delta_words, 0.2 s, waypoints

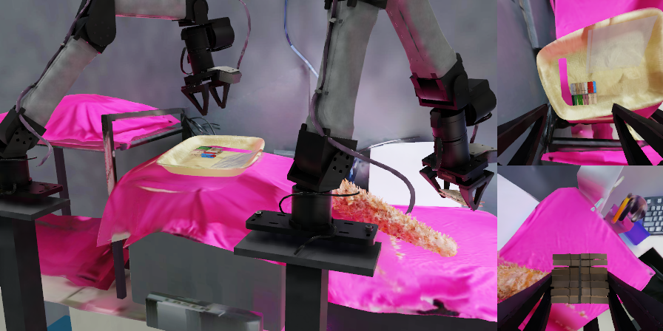R 411 277 885, 31 92 23, 45 7 -89, 65. L -91 133 1201, 23 97 -3, -44 8 -90, 88. Camera 591, 0 23 97, 100 0 0

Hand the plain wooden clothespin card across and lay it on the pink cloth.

R right 12 down 35 near 8 tipnear 3 ccw 1 tipright 4 close 7 L left 20 down 35 away 2 tipnear 1 ccw 5 tipleft 11 open 1
